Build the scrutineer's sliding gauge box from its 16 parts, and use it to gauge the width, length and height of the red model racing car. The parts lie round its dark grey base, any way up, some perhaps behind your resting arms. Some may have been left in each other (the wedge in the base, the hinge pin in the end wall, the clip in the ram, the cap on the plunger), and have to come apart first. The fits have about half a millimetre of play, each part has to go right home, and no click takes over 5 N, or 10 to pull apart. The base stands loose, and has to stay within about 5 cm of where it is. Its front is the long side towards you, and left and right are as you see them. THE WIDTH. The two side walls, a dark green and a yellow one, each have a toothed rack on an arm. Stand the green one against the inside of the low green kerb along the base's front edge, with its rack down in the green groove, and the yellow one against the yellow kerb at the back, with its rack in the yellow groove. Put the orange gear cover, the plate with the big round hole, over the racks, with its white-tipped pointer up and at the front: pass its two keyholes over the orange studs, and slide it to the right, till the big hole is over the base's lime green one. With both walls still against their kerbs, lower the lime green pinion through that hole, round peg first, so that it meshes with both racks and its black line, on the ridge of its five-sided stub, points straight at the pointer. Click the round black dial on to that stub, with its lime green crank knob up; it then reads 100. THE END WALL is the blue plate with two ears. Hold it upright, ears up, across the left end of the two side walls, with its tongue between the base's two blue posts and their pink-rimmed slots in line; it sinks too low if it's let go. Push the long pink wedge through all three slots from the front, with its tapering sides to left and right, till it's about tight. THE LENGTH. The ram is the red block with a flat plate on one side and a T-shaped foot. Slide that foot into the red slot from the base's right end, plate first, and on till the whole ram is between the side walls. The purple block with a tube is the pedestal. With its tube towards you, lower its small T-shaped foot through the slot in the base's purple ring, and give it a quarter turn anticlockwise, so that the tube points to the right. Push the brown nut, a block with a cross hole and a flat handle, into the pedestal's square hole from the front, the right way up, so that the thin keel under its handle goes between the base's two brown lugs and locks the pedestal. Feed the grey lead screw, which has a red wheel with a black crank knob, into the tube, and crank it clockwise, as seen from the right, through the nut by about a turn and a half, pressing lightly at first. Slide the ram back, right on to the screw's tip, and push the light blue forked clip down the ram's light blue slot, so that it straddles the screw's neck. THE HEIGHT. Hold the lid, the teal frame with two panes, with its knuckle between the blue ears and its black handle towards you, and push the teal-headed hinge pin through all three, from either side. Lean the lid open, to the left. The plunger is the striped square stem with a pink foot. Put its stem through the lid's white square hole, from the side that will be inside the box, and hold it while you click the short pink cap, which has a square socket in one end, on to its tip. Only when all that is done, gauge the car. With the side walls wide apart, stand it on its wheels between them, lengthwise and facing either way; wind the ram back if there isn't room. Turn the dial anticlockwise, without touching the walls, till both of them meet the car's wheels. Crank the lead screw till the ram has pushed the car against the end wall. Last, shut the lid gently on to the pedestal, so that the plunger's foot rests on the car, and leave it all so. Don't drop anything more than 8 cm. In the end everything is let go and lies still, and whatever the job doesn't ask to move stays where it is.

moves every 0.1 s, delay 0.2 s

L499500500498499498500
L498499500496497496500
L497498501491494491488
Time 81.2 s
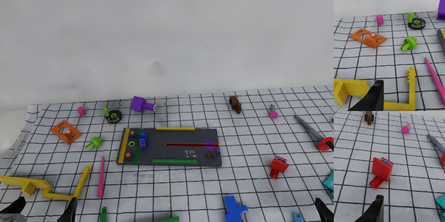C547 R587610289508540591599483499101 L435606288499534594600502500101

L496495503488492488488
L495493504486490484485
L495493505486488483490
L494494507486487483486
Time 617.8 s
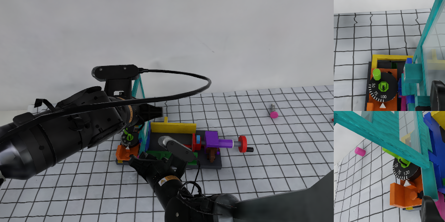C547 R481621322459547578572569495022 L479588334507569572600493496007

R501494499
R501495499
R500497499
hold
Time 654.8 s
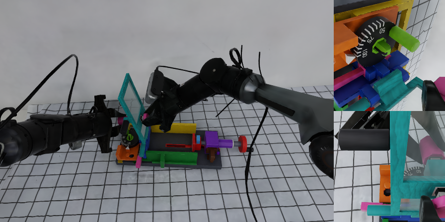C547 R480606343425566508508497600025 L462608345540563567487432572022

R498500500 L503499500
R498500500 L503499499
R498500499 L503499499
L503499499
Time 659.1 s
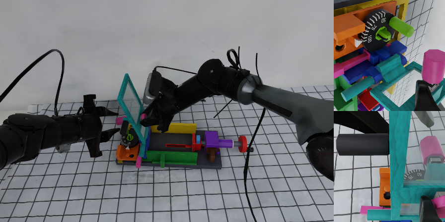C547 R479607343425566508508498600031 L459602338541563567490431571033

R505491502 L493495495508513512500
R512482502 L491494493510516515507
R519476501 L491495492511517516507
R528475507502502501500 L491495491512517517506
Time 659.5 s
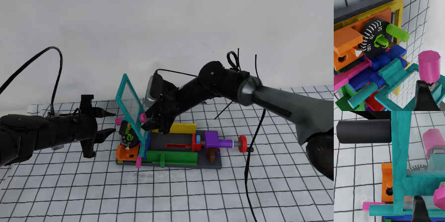C547 R482608343426567507509500600037 L456600337542562567507425565038

R535479513502504500500 L492495491512518517500
R526485512502503499500 L495497494508513512500
R526492516502505498500 L497498495506511510500
R528496519501506498500 L497498494506509509500
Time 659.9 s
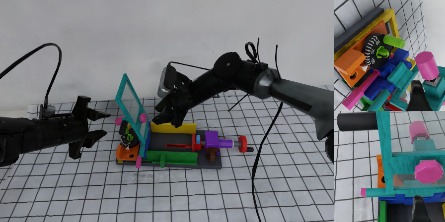C547 R491604346426567509513500599037 L454598335543561567528421554042

R533497523501508498500 L496497494507510510500
R527496520501507499500 L497497495505509508500
R528496519501508498500 L497498495505509508507
R530496520501508498500 L497498495506510508507
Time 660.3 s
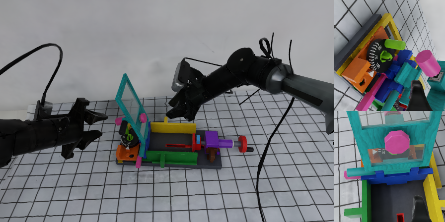C547 R500606352429569514519500598037 L452598333543561567540421546042

R536497523500510498500 L496496495507511510500
R529496519501508498500 L497497495506508508500
R530496518501508498500 L498497495506508508500
R532497517501508498500 L497498494506509508500
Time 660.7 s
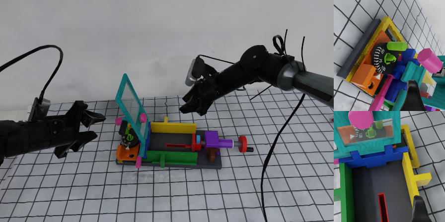C547 R510607358433571519528501596037 L451597331544561566551422537048

R538498520500509498500 L496498494506511509500
R531497516501508498500 L498498495505509507500
R532497515500508498505 L498498494506509508506
R534498515500508498505 L497497494506509509506
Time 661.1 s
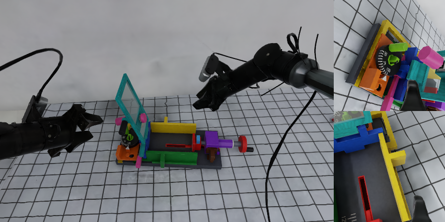C547 R522609364437574525537501593038 L450596330545560566561425526049

R539498517500510498500 L496498493507510510500
R532497514500508498500 L498499495505508508500
R532499512500508498500 L498499495505509508500
R535500511500508498500 L498498494506510508500
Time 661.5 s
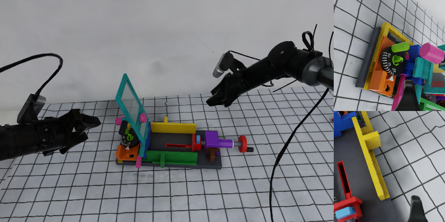C547 R532610368441575529545501589042 L448595328545560566569430517053

R540501513500509497500 L497498493507511509500
R533499511500508498500 L499498494506509507500
R534499510500508498500 L499498494505509508506
R536500509500508498500 L498498493506509508506
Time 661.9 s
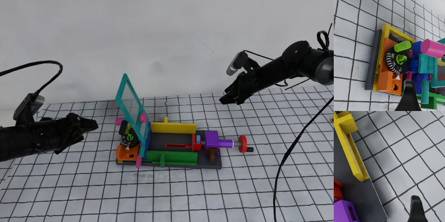C547 R544612371446578532553501585042 L447595326546560565576435505053

R542501509499510497500 L497498493507510510500
R534500508499508498500 L498498494506508507500
R535501506499508498500 L499498494505509507500
R537501506499508498500 L499499493505509508500
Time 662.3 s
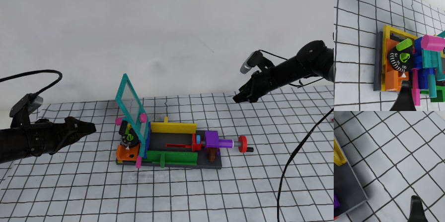C547 R556614373451579536560502580042 L446594324547560565582443494058

R542502506499509497500 L498498493506510510500
R534501504499508498500 L499498495506508508500
R534501503499508498506 L499499494506509507500
R537501502499509498506 L498499493506510508500
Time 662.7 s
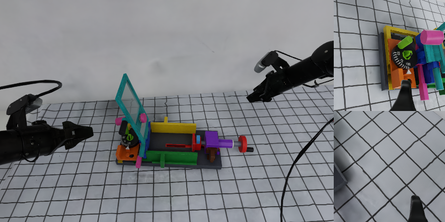C547 R569615374456581538568502573043 L445594322547561564586452482058

R543502501499510497500 L498498492507511509500
R535501501499508497500 L500498494505508507500
R535500500499508498500 L500499494505508507500
R538500499499508498500 L499499493505509508500
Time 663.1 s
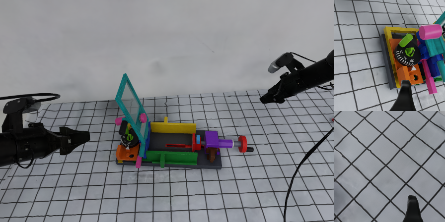C547 R580617373462583540574502567047 L444593320548561564588461471058

R544501498499510498500 L498499492507511509500
R535501499499508498500 L499499493505509507500
R535501497499508498500 L500499493505509507500
R537502495498508498500 L500499493506509508500
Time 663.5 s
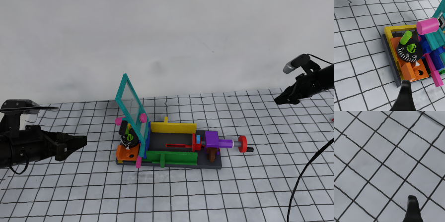C547 R592618373467585542580502560047 L443593318548561563588471462058

R543502494498510497500 L499499492507510509500
R535501495499508498500 L500499494505509507500
R534500493499508498500 L500499494505509507500
R536501492499509498500 L500499493505509507500
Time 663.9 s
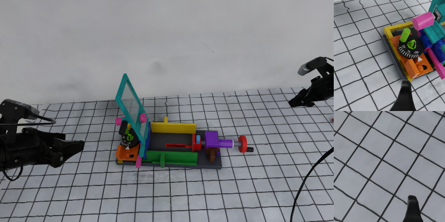C547 R603620370472586542585502553047 L442593315548561563586481452058

R542501490498510497500 L499499492507510508500
R534500492499508498500 L500499494505508506500
R534500490499508498500 L501500495504507505500
R536500489499509498500 L501499496503506504500
